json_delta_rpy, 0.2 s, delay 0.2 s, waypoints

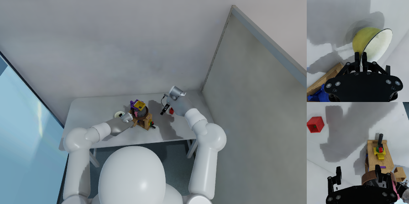R 623 -161 203, 21 22 -95, -85 53 -7, 68. L 649 164 55, 54 23 -81, 63 53 57, 4. Camera -57 -51 1142, 63 -3 -78, -3 -100 1

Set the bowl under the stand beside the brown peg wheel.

{"right": {"position": {"x": -0.1, "y": 0.0, "z": -0.5}, "rotation": {"roll": 0.1, "pitch": 0.1, "yaw": 0.0}, "grip": 0.97}, "left": {"position": {"x": -0.3, "y": 0.6, "z": 35.4}, "rotation": {"roll": 0.2, "pitch": 0.0, "yaw": 0.2}, "grip": 0.00}}
